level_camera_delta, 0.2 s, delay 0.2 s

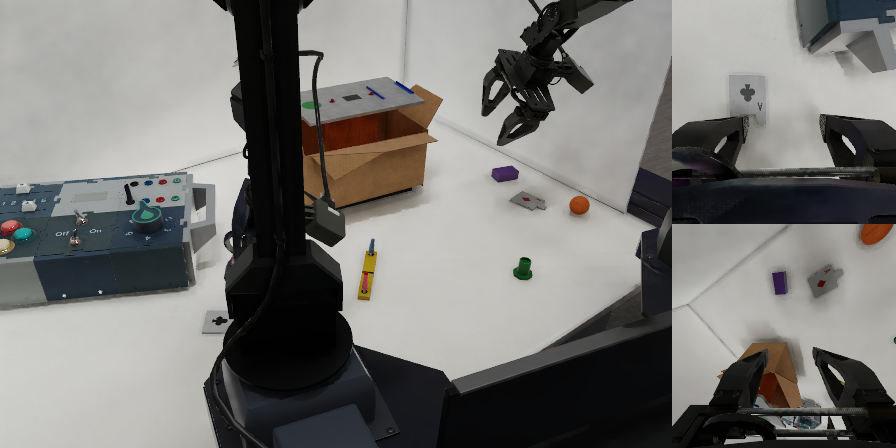R 277 431 953, -28 93 25, 19 30 -93, 66. L -129 511 652, -29 94 18, 0 -19 98, 67. Camera 586, 0 56 83, 100 0 0

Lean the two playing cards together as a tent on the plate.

R519524495492522503501 L473523463477499496501
